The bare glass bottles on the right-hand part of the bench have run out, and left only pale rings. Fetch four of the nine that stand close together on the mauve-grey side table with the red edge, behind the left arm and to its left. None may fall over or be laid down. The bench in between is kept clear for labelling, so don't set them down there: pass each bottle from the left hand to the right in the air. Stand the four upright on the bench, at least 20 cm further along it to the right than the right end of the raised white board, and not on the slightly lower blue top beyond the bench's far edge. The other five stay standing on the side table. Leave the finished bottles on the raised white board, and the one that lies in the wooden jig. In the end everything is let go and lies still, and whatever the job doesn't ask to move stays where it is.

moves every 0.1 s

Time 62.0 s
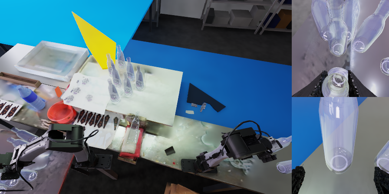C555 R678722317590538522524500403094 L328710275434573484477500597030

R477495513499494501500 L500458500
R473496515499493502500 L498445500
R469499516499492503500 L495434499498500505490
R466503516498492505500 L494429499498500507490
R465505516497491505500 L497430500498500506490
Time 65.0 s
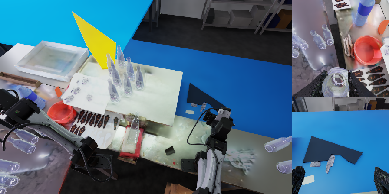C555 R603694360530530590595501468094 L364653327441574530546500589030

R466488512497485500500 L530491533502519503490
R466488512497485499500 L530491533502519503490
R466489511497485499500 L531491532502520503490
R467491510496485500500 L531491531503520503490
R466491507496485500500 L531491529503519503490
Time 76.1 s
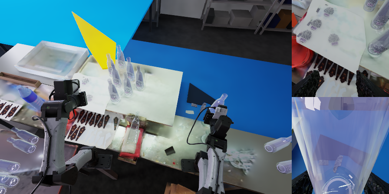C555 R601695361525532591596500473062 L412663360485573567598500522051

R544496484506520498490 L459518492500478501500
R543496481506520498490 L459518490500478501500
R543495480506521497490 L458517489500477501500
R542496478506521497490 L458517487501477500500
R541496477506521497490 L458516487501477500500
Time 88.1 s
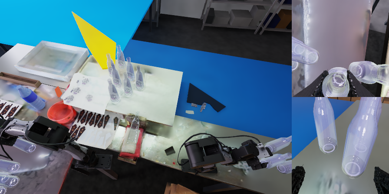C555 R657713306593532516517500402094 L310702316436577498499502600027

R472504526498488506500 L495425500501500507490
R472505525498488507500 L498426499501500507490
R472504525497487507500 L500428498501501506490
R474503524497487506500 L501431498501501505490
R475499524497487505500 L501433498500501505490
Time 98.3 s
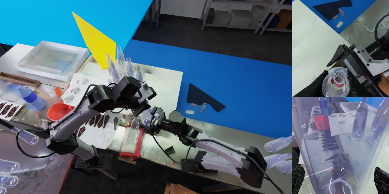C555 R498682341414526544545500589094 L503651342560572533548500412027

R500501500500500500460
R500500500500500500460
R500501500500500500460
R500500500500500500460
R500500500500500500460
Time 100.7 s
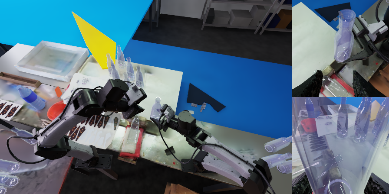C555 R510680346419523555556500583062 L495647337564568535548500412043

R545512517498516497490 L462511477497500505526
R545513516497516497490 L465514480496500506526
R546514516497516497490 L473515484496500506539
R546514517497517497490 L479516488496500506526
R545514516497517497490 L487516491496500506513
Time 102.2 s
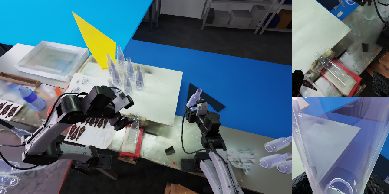C555 R565685364477526594597501524062 L481650330560573533548500412093

R548510510499521499490
R550511508500522499490
R552512507501522499490
R551513503501522499490
R551512500502522499490
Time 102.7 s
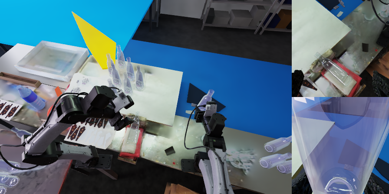C555 R582690365500528596600501500062 L481650330560573533548500412093

R550510496502522499490
R550511494503522499490
R550509491503523498490
R550508488504523498490
R549505486504523498490
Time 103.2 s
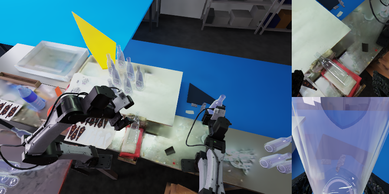C555 R599697361523531592597501475062 L481650330560573533548500412093

R550504485504523497490
R549505484504522497490
R549506483504522497490
R549507482503522497490
R548507482503522497490
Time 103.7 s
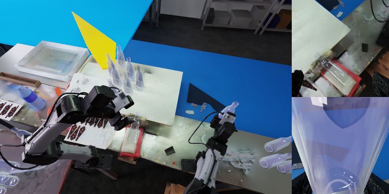C555 R615701355546529584588501452062 L482649330561572533548500412093

R548507481503522497490
R548507480503522497490
R548505479503522496490
R548503478504521495490
R547501478504521495490
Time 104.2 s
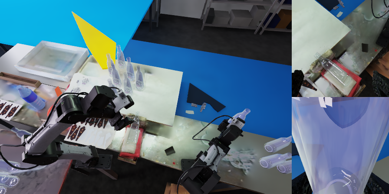C555 R631709347564533570574501432062 L482649330560573533548500412093

R547501477504520494490
R546499477504520494490
R547499476504519493490
R546498475504519493490
R547497475504518492490
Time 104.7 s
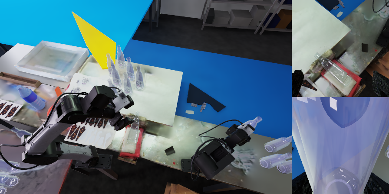C555 R647716339576535555558501419062 L482649330560573533548500412093

R547494476504518492490
R548492477504517491490
R549490479505516490490
R549490480505516489490
R536487485504512489490
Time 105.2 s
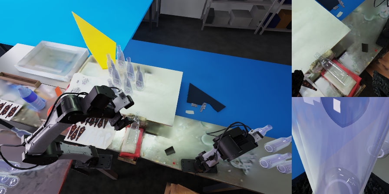C555 R661724332583536542545501411062 L482649330560573533548500412093

R531491486504511490490
R528493486503510490490
R526497486503510492490
R521499486502509493490
R517497489502507492490
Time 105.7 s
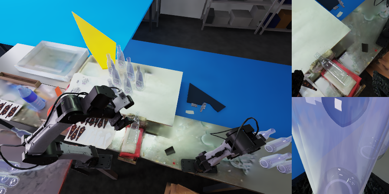C555 R666728330586533538540501409062 L482649330560573533548500412093

R515497490502507492490
R513496490502506493490
R511495490502506493490
R510497490501506495490
R509500491501506495490
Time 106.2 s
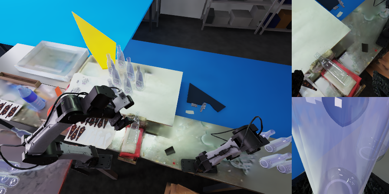C555 R668730329588530538540500408062 L482649330560573533548500412093

R508501491501506497490
R507502490500506497490
R505505489500506499490
R505505489500506499490
R504505489499505500490
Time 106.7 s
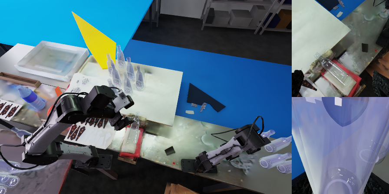C555 R669730330589526538540500408062 L482649330560573533548500412093

R504505489499505500490
R504505489499505501490
R504505489499505501490
R503505489499505501490
R503505491499505501490
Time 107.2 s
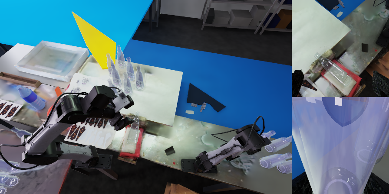C555 R670730328589526537538500408062 L482649330560573533548500412093

R502505493499504501490
R501505495499503501490
R500505496
R499504497
R499504498
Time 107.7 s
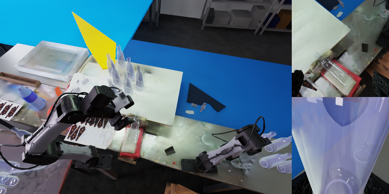C555 R671730327591525534535500406062 L482649330561573533548500412093

R498504499
R498504500
R498504500
R498504500
R498504500
R498504500
R498504500
R498504500
R498504500
R498504500
R498504500
R498504500
R498504500
R498504500499500502534
R498503500499500502534
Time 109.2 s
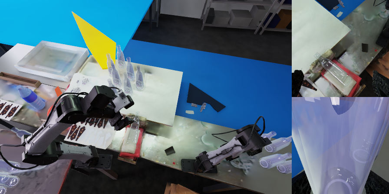C555 R671730327591526534535500406079 L482649330561573533548500412093

R498503500499500502528
hold
R499498501
R500496501
R501495501
R501495500
R501495501
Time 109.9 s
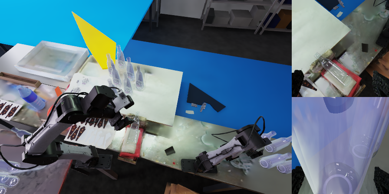C555 R670732326590528533534500406094 L482649330561573533548500412093

R499495500
R497496500
R493495498
R491494497
R487490495
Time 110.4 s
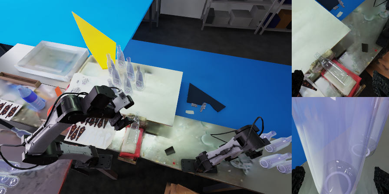C555 R668731326590528533534500406094 L482649330561573533548500412093

R484489493500500501500
R479485492499500503500
R477485491498500506500
R474487489496500509500
R471494489495500512500
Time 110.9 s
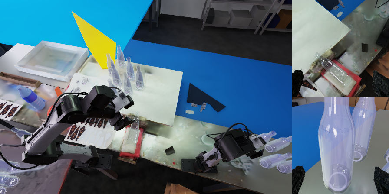C555 R660716322591523533534500406094 L482649330561572533548500412093

R472505489494499515500
R474515490492499518500
R480525493492499518500
R485523496493499516500
R492518499494499512500
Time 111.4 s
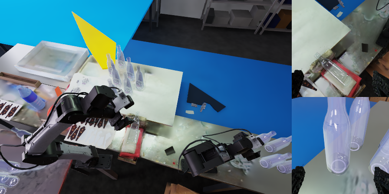C555 R652716319588535532534501406094 L482649330561572533548500412093

R497509500496499507500
R501501502498499503500
R504495503
R505491504
R506490504
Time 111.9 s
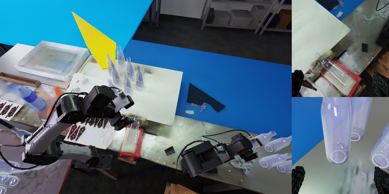C555 R650719319586541531533501406094 L482649330561572533548500412093

R505491504
R503495503
hold
hold
hold
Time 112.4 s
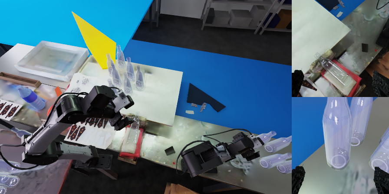C555 R652717319587539531534500406094 L482649330561572533548500412093

R500502501
hold
hold
hold
hold
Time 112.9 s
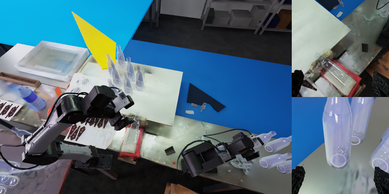C555 R652717319586540531534500406094 L482649330561572533548500412093

hold
hold
hold
hold
hold
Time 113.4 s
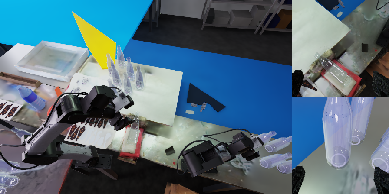C555 R652717319586540531534500406094 L482649330561572533548500412093

hold
hold
hold
hold
hold
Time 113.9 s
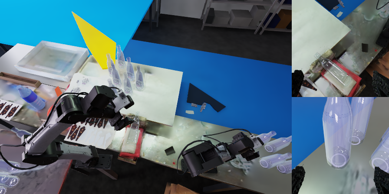C555 R652717319586540531534500406094 L482649330561572533548500412093

done
